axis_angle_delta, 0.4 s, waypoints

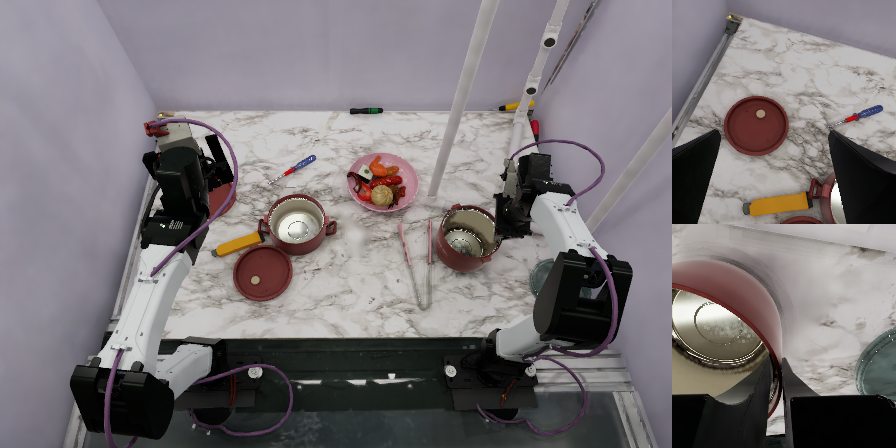R 296 -358 87, 32 -5 -95, -14 -99 0, 10. L 362 318 287, 93 24 -27, 27 -96 9, 86. Camera -169 51 972, 49 -2 -87, -1 -100 1

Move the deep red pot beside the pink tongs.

right position: -0.2 0.5 2.1; rotation: 0.14 0.92 0.37 0.7; gripper: 0.0
left position: 0.0 0.0 0.0
